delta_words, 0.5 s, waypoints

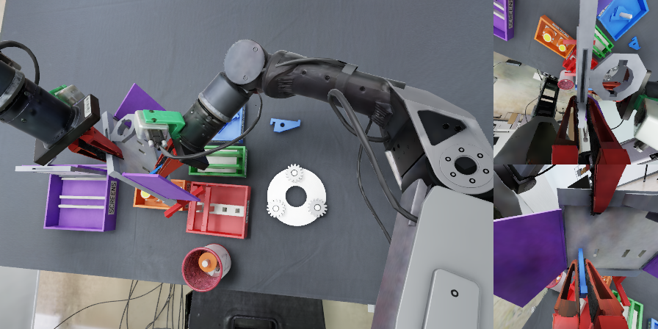R -234 437 55, -75 27 -61, -48 42 77, 6. L -290 376 70, 27 91 -32, 84 -5 55, 12. Camera 676, -19 97 13, 98 19 0

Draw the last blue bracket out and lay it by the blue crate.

R right 16 up 2 away 11 tipaway 0 close 6 L up 1 away 2 tipaway 0 close 12
